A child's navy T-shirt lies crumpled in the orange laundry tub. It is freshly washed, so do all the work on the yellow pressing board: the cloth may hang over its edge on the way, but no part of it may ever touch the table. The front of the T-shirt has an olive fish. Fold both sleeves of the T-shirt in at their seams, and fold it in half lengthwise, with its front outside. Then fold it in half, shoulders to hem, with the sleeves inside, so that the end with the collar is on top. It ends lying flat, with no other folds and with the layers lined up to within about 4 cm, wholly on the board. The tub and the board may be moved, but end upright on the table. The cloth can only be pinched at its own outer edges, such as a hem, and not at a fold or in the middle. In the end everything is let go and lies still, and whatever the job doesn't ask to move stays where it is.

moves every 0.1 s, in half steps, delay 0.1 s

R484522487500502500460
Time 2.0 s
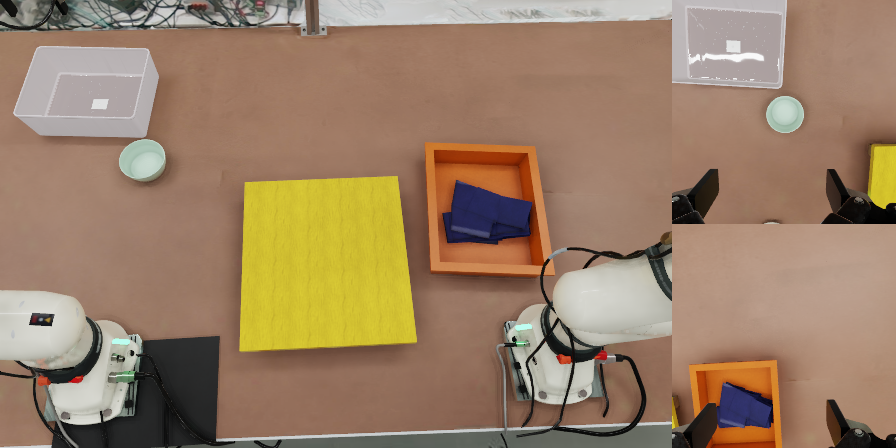C567 R637648431500600503600500494090e625609316 L365656416502600497600498503089e362608301

R469544475500502500460
R455560464500504500460
R446570450500506500467
R442570438500506500483
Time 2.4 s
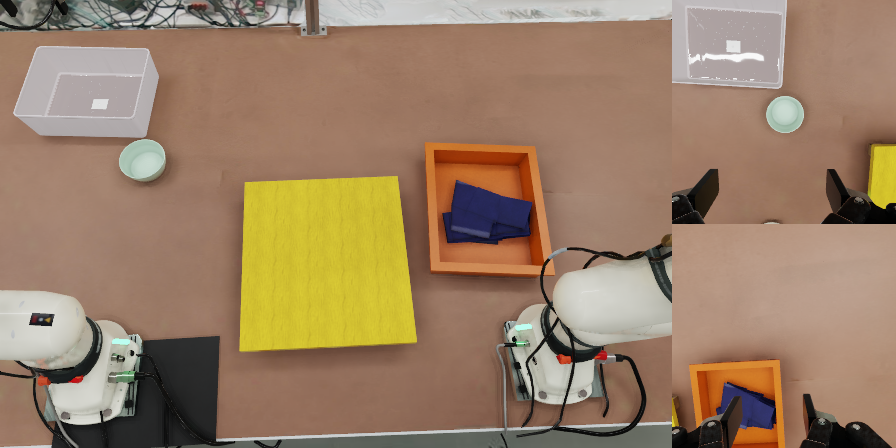C567 R632656430500600502600500493049e624608313 L365656416502600497600498503089e362608301

R444566436502506498488
R447566434502506498500
R449568434504508498500
R452566436504508498500
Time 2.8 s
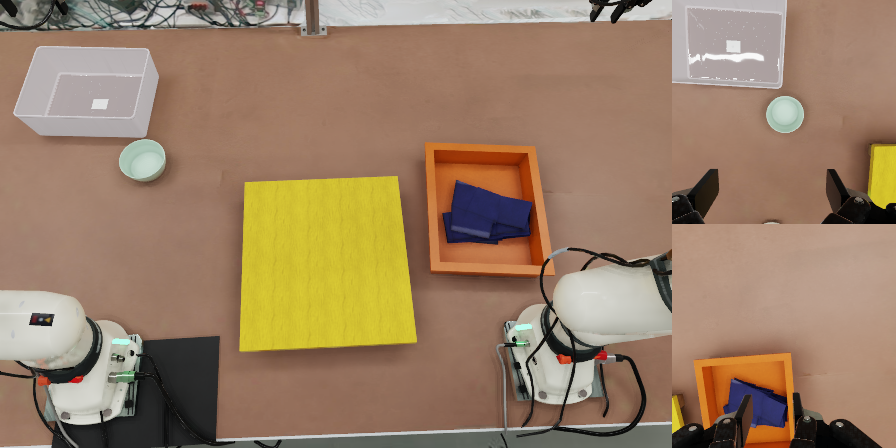C567 R625665424499600501600501491037e623607306 L365656416502600497600498503089e362608301

R452568438504506498500
R450568438502506498500
R452566440502506498500
R450566440502506498500
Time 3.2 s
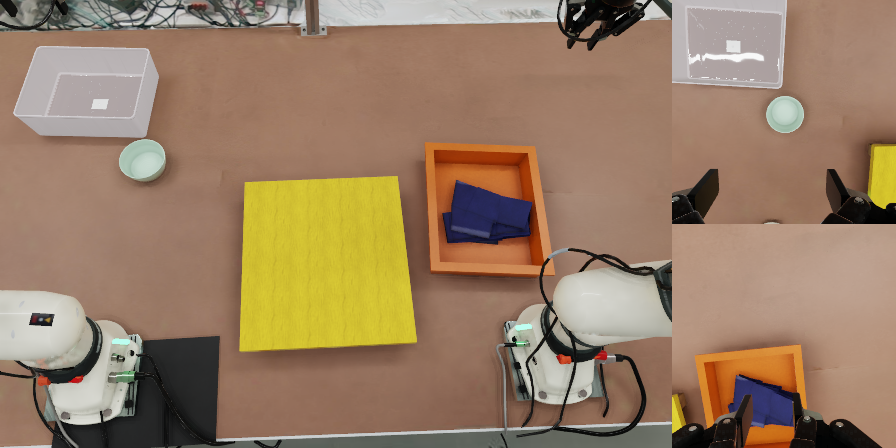C567 R618675417500600500599500488037e623606298 L365656416502600497600498503089e362608301

R450566442504508498500
R450564444504508500500
R450564442504508500500
R448564442504506500500
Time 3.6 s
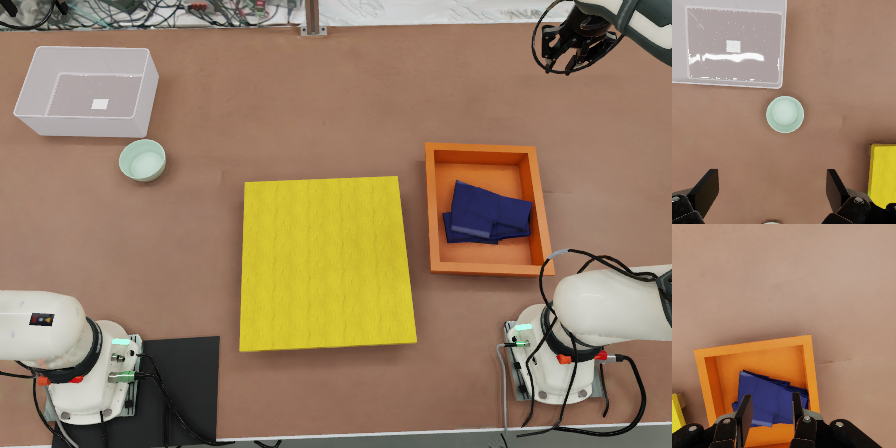C567 R610687410501600500599499486037e622606293 L365656416502600497600498503089e362608301

R448562442504506502500
R444562442504508502500
R442562442504508504500
R444560444504508504500
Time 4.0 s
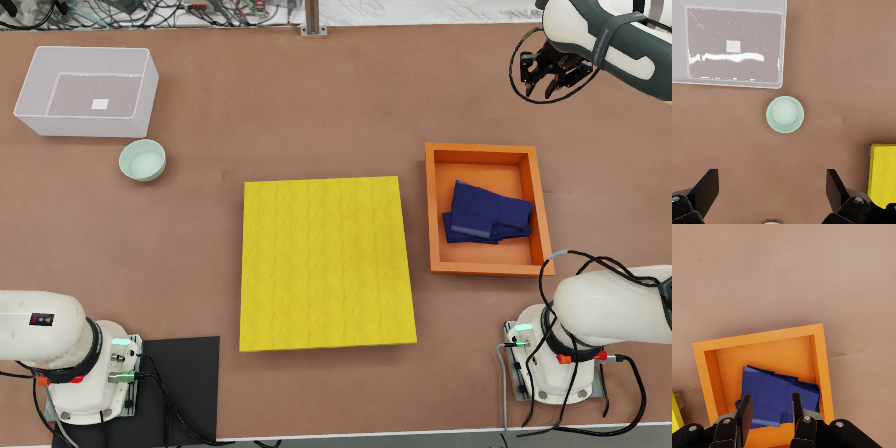C567 R602698404502600499599498484037e622606289 L365656416502600497600498503089e362608301

R444560444504508504500
R444560444504508504500
R446558446504508504500
R446560444504508504500
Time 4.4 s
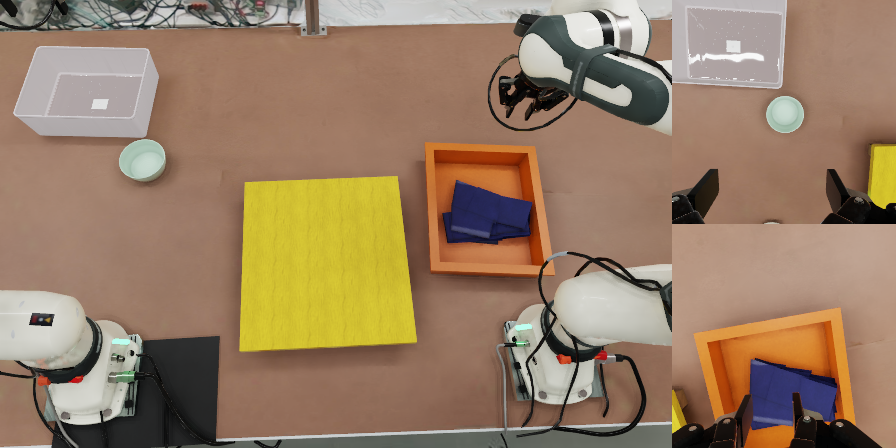C567 R596707399502600499598498482037e621606287 L365656416502600497600498503089e362608301

R446560444504508504500
R446558446502508504500
R446558446502508502500
R448556448502508502500
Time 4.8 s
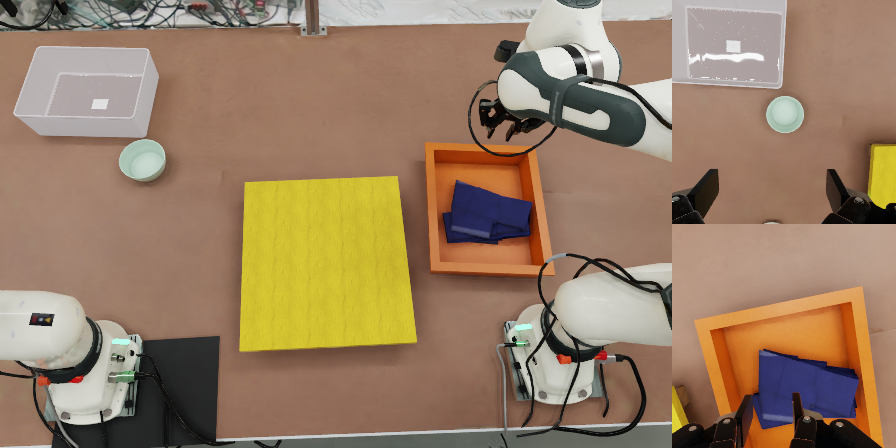C567 R588717392501600499598498479037e620606286 L365656416502600497600498503089e362608301

R450554452504508504500
R461540462504506504500
R467534469502506504500
R471528475502506504500
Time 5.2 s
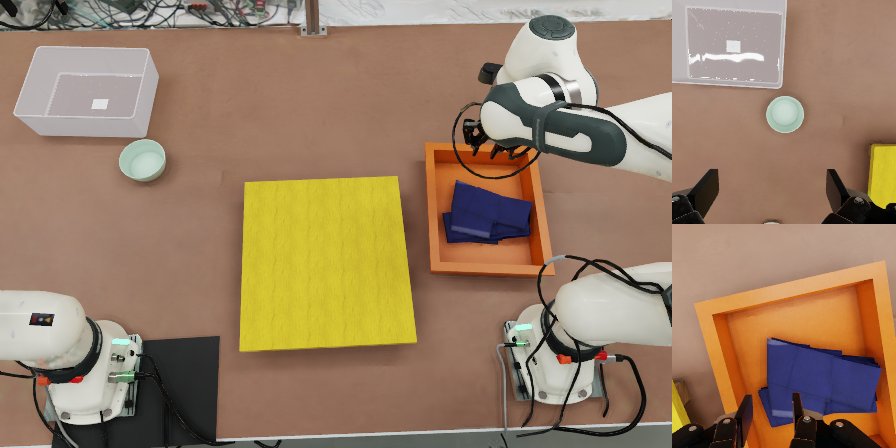C567 R582725386502600499597498477037e620606286 L365657416502600497600498503089e362608301

R471526477502506504500
R473524479502506504500
R475522481
R477520485
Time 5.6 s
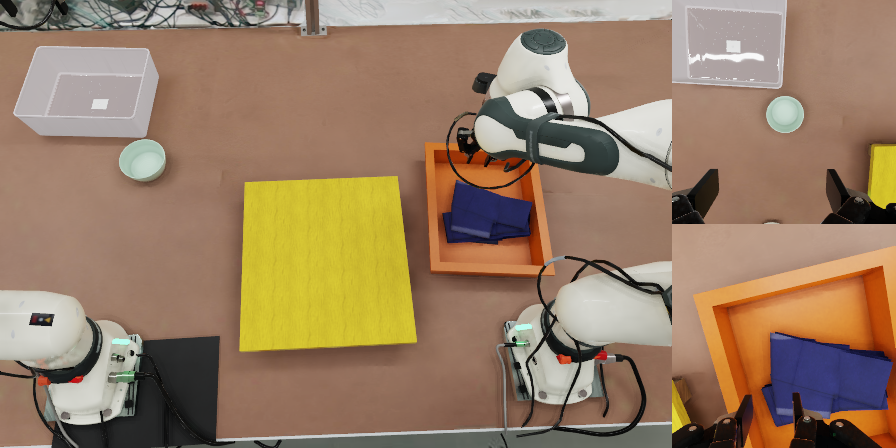C567 R579729383501600500597499476037e619606286 L365657416502600497600498503089e362608301

R476518487
R476518487
R477518485
R478516487
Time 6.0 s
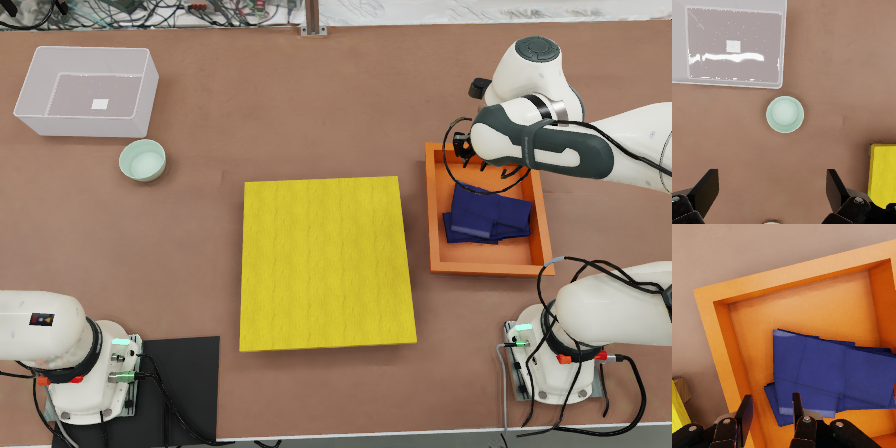C567 R578732382501600500597499476037e619606286 L365657416502600497600498503089e362608301

R482510489
R486506491
R488504494
R488502494
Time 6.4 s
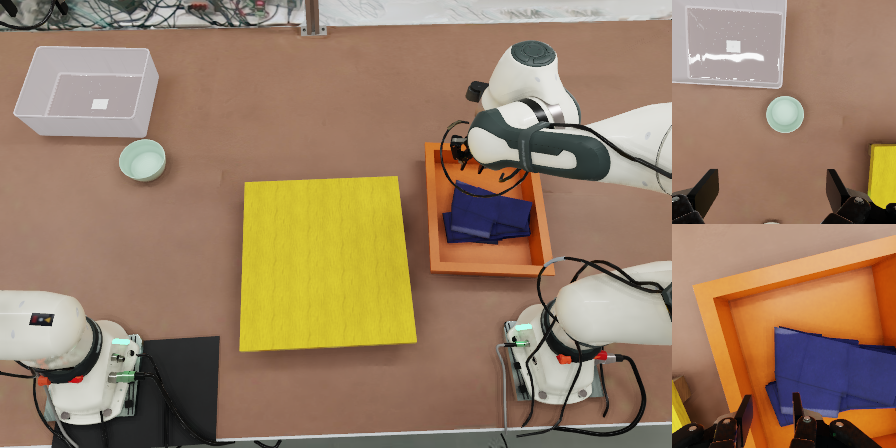C567 R577733382501600500597499476037e619606287 L365657416502600497600498503089e362608301

R488502494
R490502494
R494502496
hold
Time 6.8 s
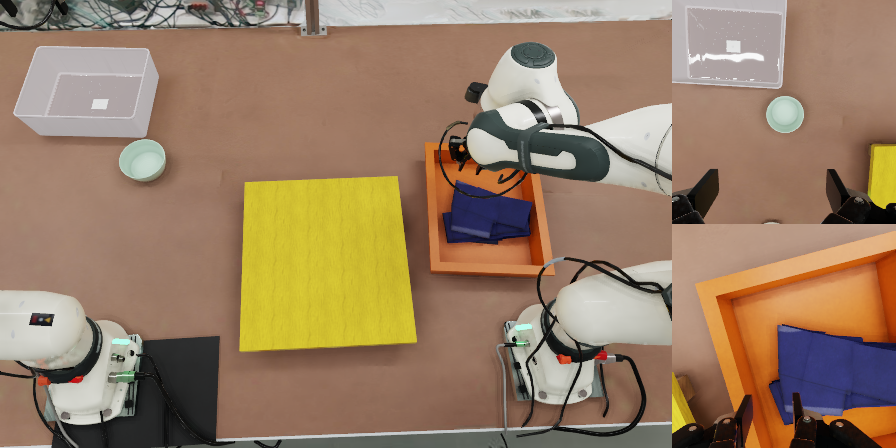C567 R576733381500600500597500475037e619606287 L365657416502600497600498503089e362608301

hold
hold
hold
R504526506498500500500
R508556510
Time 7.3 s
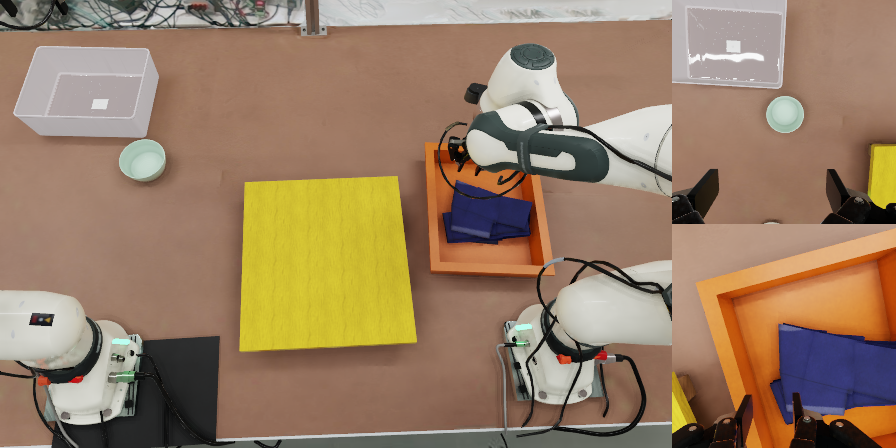C567 R576733381500600500597500474037e618606288 L365657416502600497600498503089e362608301

R509580514496500500500
R511600518494500500500
R513608521492498500500
R515600525492498498500
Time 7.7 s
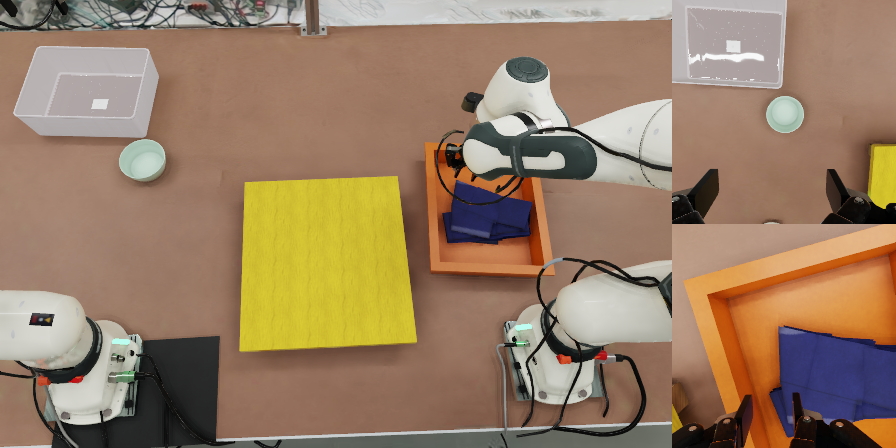C567 R576743381499600500596501474037e617606294 L365657416502600497600498503089e362608301

R517592523494496498500
R515578523496494498500
R513564523498494498500
R511546520498494498500
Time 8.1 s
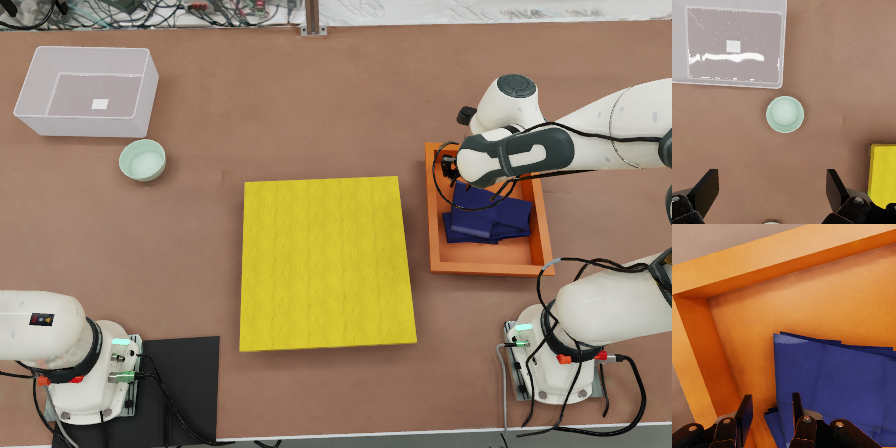C567 R577756382498600497596501473037e614607308 L365657416502600497600498503089e362608301

R509536518498494498500
R509530518500494496500
R509526520500494496500
R509526518
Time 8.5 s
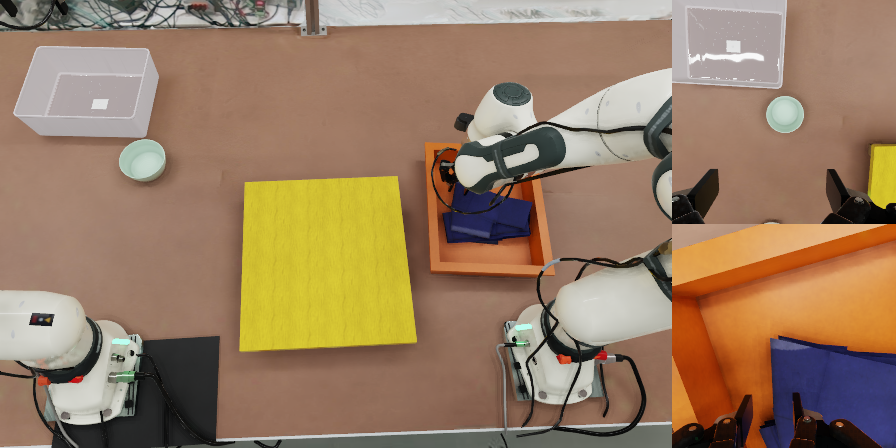C567 R577762382498600497597501474037e613609314 L365657416502600497600498503089e362608301

R507526516
R507526516
R505526516
R505522516
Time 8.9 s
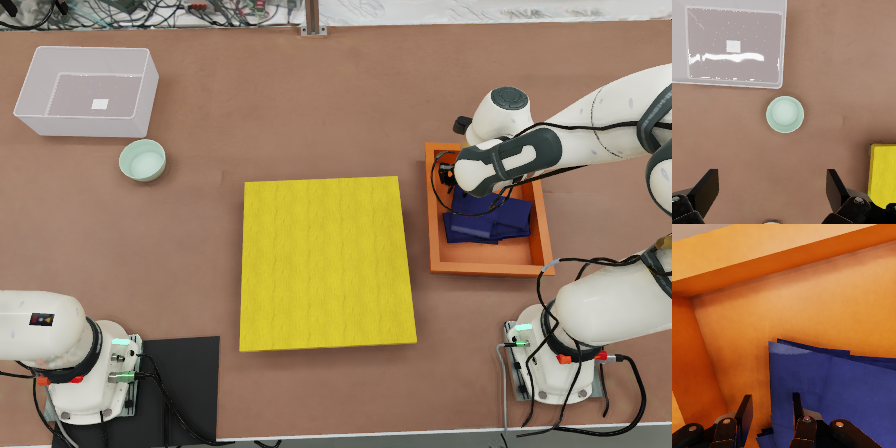C567 R577765382498600497597501474037e613610317 L365657416502600497600498503089e362608301

R505516518
R505510518
R505506518
R505504516
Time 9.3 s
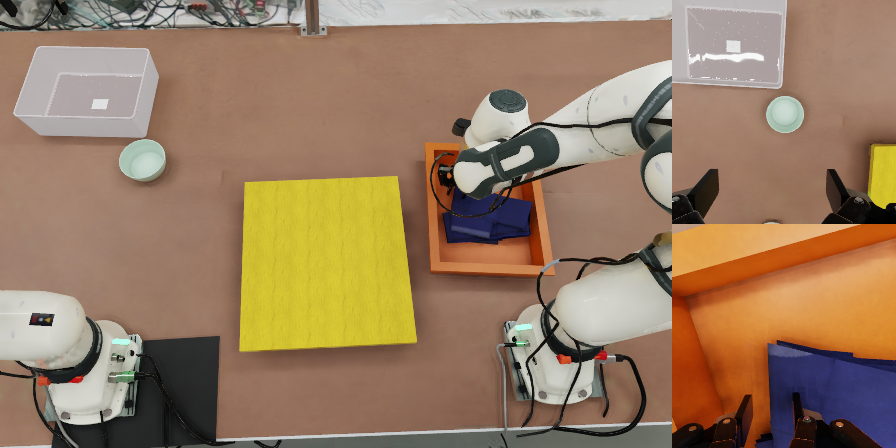C567 R577767382498600497597501474037e612611319 L365657416502600497600498503089e362608301

R507504516
R505504514
R506504508
R504504504
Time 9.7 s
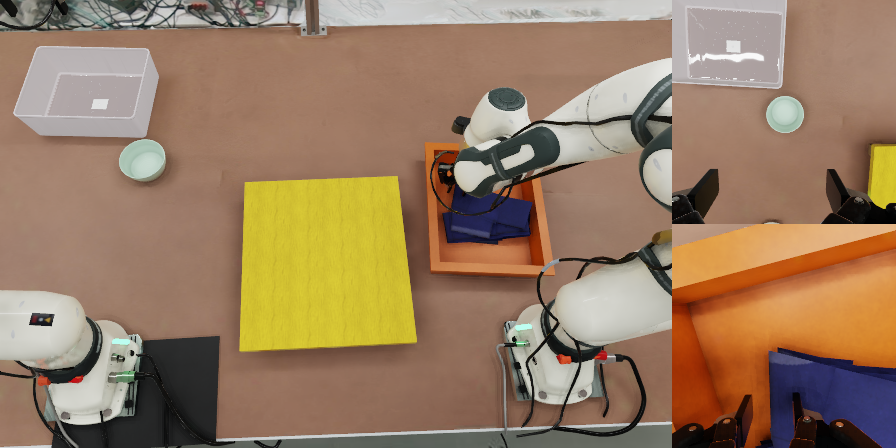C567 R578767385499600498597500475037e612611320 L365657416502600497600498503089e362608301

hold
hold
R500496496
R500496496
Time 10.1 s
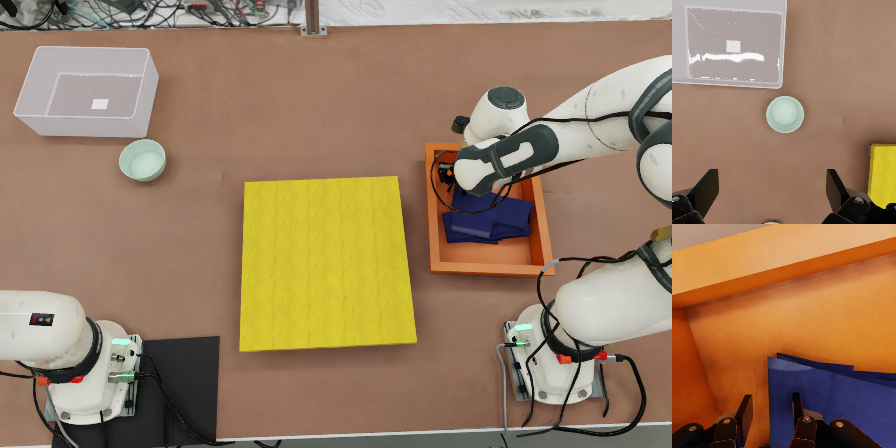C567 R578768385499600497597500475037e612611321 L365657416502600497600498503089e362608301

R500496496
R500496496
R500496498
R500496498
R500496498
R500496498
R500496498
R500496498
R500496498
R500496498
R500496498
hold
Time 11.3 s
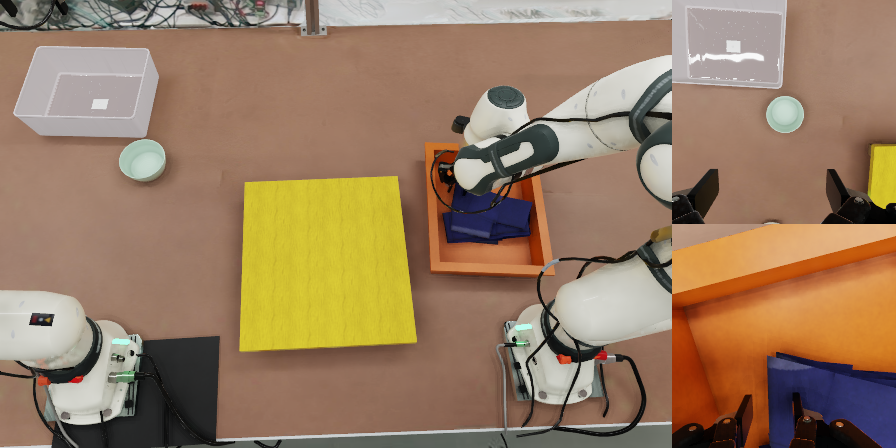C567 R578768385500600497597500475037e612611321 L365657416502600497600498503089e362608301

hold
hold
R500502496
R500502496
R500502496500500500464
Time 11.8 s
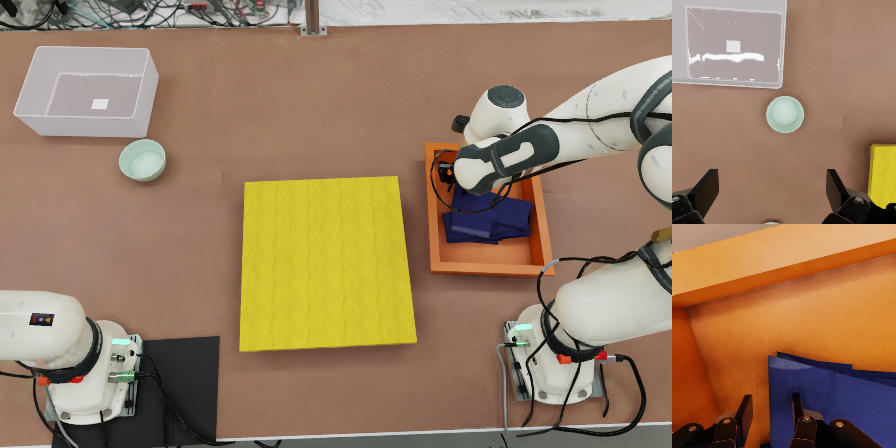C567 R578767385500600497597500475037e612611321 L365657416502600497600498503089e362608301

R500502496500500500464
R500502498500500500465
R500500498500500500482
R500500500500502502489
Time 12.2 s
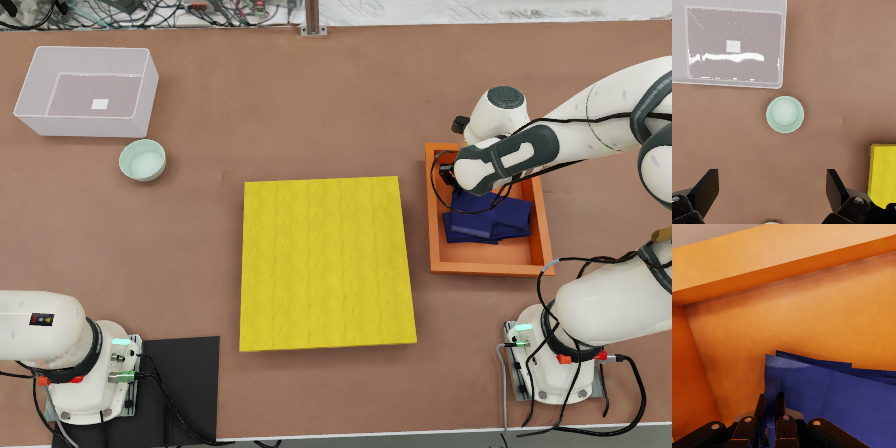C567 R578767384500600497597499476011e612611321 L365657416502600497600498503089e362608301

R500500500500502502489
R500500500500502502489
hold
hold
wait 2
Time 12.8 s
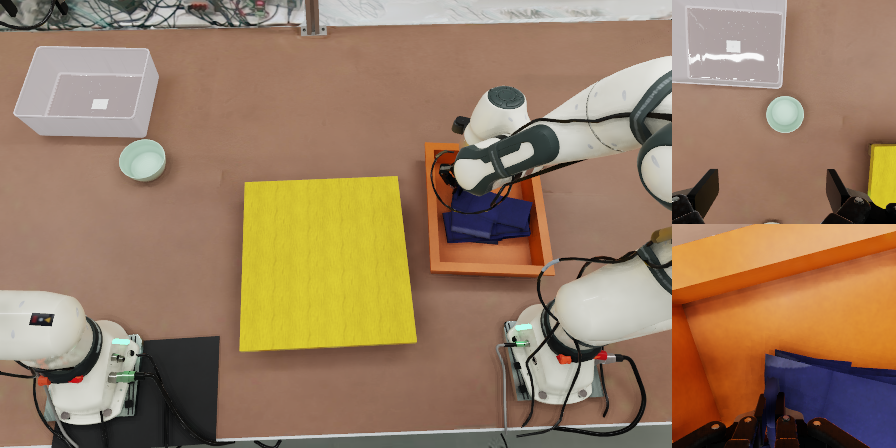C567 R578767384500600496597500475011e612611321 L365657416502600497600498503089e362608301

hold
hold
hold
hold
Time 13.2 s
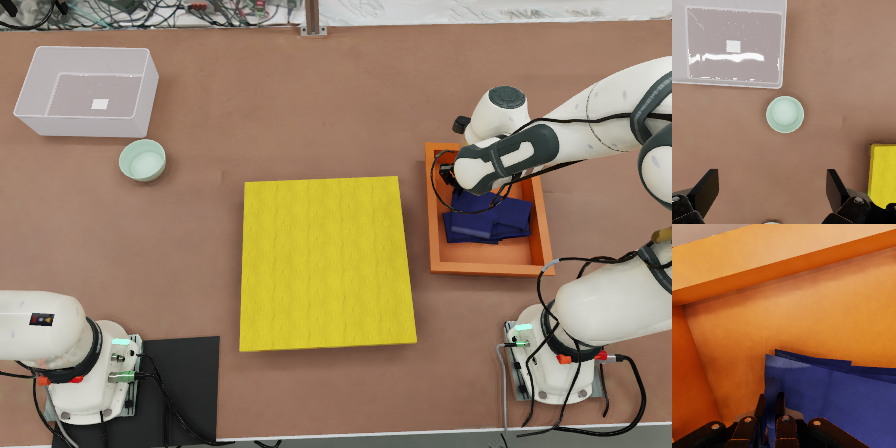C567 R578767384499600496597500474011e612611320 L365657416502600497600498503089e362608301

hold
hold
R502470498500496500490 L500500500500500500461
R506440496500494500490 L500500500500500500461
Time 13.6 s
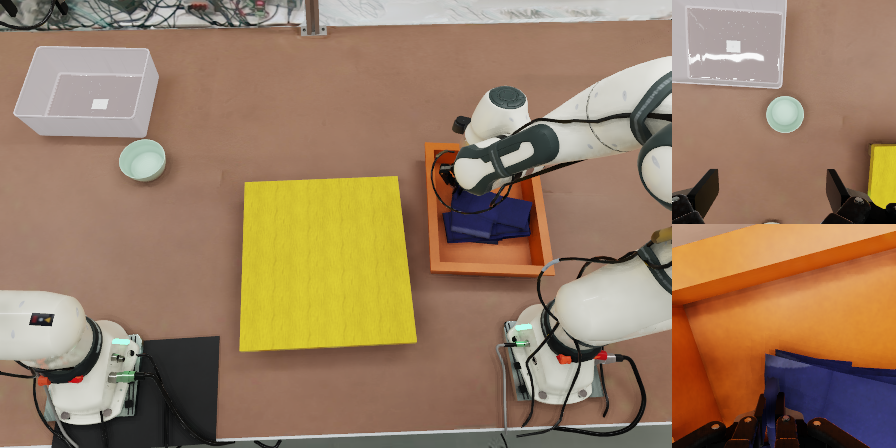C567 R578767384499600497597500475011e613611320 L365657416502600497600498503088e362608301

R508434492500494498490 L500500500500500500463
R517418487498490498490 L500500500500500500481
R521410479496488498490
R525408475496486498490
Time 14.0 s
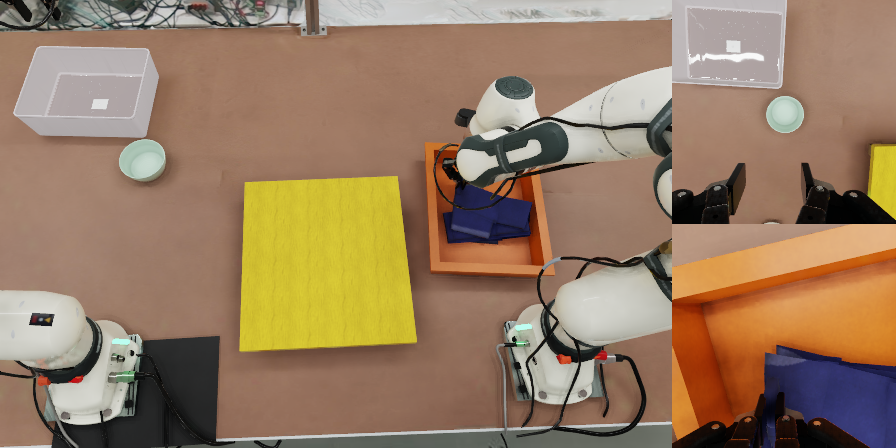C567 R579757384498600496598501480011e614608310 L365657416502600497600498503050e362608301

R527404473496484498490
R529402473496482498490
R531402473496482500490
R525428481498488500490
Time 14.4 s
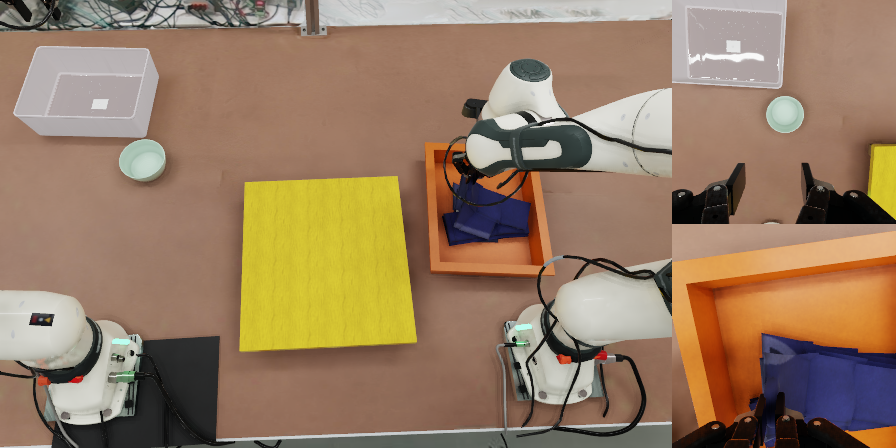C567 R582743380500600495599500489011e617606296 L365657416502600497600498503050e362608301

R525428481498486500490 L512504492504508496500
R523426479496484500490 L525506485506516490500
R523414477494480500490 L539510478511522486500
R517430485496486500490 L533508475510518488500
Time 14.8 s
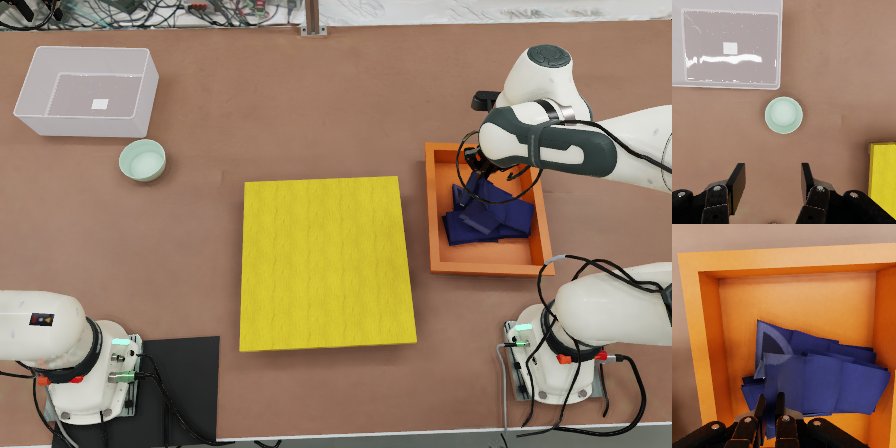C567 R585735378500600494600500496011e619606285 L366657416504600498600496500050e362608300

R514420489496484500490 L535506465512520488500
R512412488496480500490 L540506462513522486500
R514402489496476500490 L546508458515526483500
R510420496496482500490 L535506465513520486500
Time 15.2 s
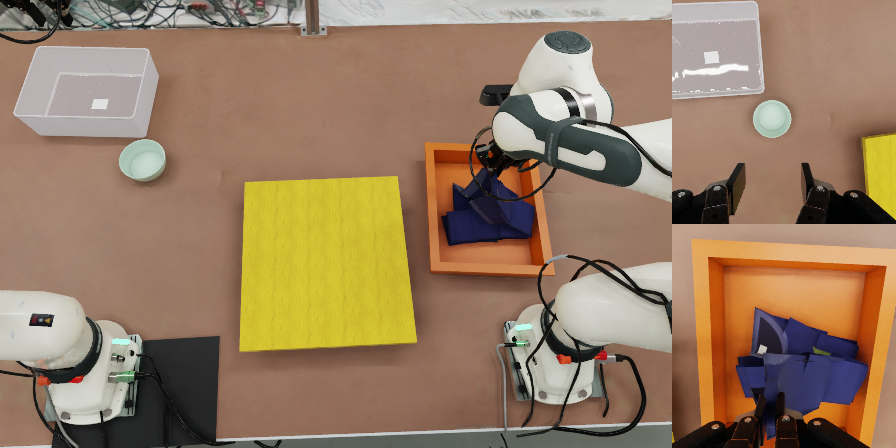C567 R588725374500600492600500506011e622608276 L371658414509600501599491490050e362607295

R514416495498480498490 L535508463513520486500
R518412493496478498490 L537508463513522484500
R522400491496474496490 L543510464515526483500
R520418499498482496490 L533508469513520486500
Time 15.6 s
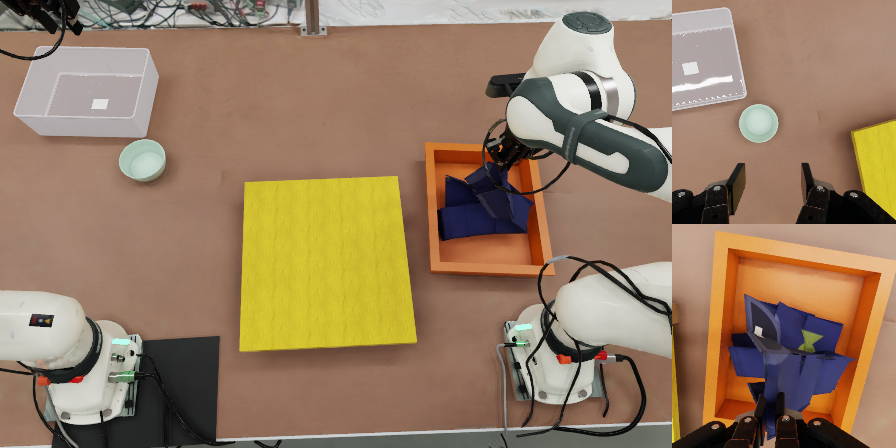C567 R589712371500600491598502518011e624609269 L376660410516599505596485477050e362606288

R522414499498480494490 L533508467513520486500
R524410497498478494490 L537506465515522485500
R526400495496474494490 L543508464515524483500
R522418501498482494490 L531506467513518484500
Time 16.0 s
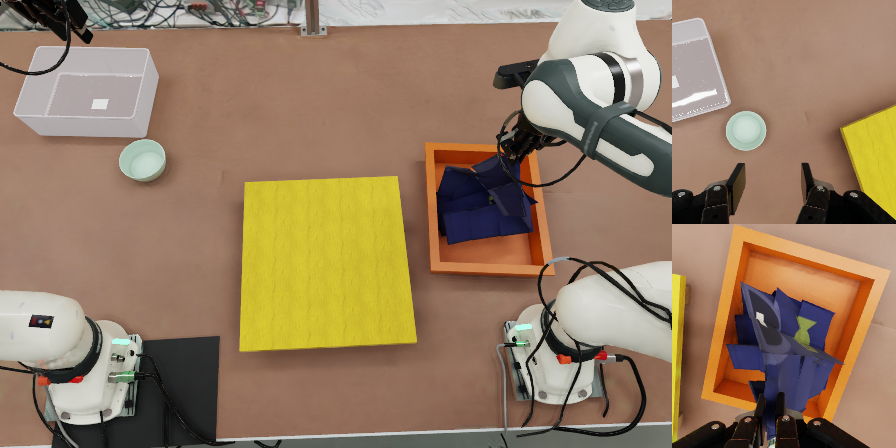C567 R591701369501600490596502529011e626611264 L381661407522597508592481466050e362606283

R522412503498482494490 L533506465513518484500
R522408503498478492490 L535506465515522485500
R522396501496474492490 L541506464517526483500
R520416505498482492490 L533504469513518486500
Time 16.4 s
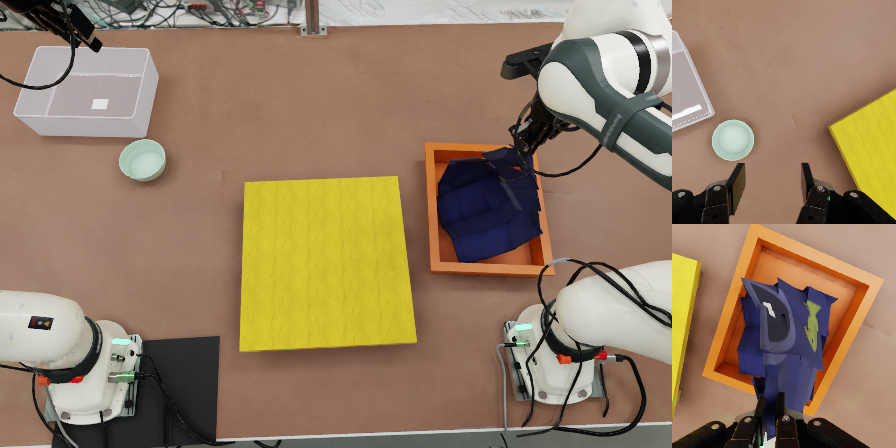C567 R592690367502599490591502540011e628612262 L386663404529595509587478456050e361606278

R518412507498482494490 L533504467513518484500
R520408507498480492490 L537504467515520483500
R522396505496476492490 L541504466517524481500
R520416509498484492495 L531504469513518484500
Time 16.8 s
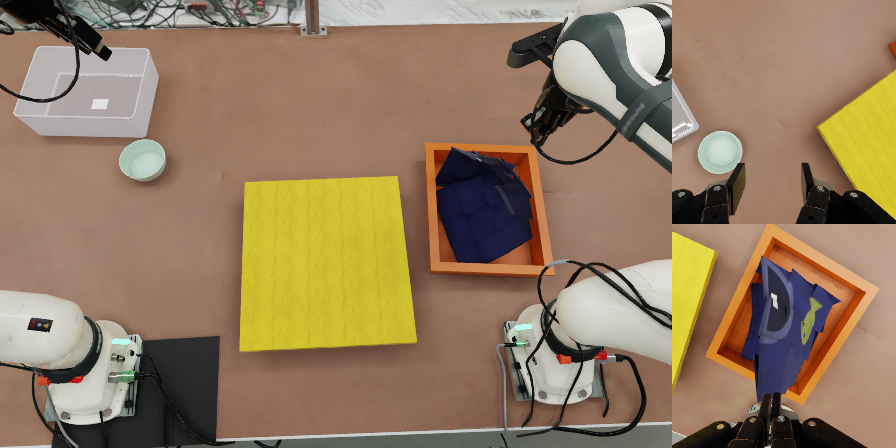C567 R592680366503599490587502549003e629612262 L390664401535593510582475448050e360607274

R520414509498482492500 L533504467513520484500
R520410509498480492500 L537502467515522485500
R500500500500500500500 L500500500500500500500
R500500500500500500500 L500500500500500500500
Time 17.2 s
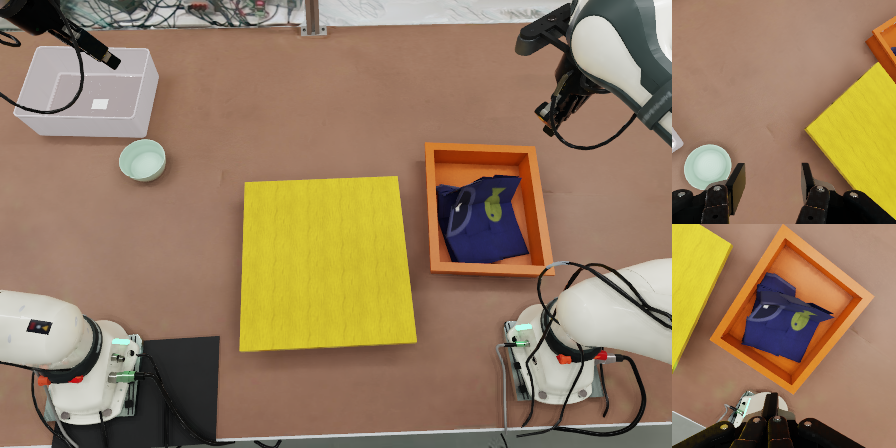C567 R592669365504599491581502559001e630612262 L395665398541591510575473439050e359607271

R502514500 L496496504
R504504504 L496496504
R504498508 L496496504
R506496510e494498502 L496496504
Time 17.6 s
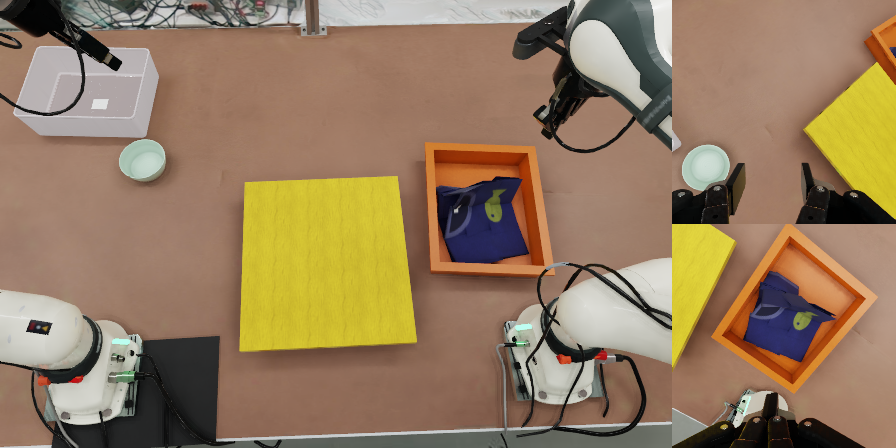C567 R592671364505599489581502559001e630612262 L395665398541591510575473440050e359607271

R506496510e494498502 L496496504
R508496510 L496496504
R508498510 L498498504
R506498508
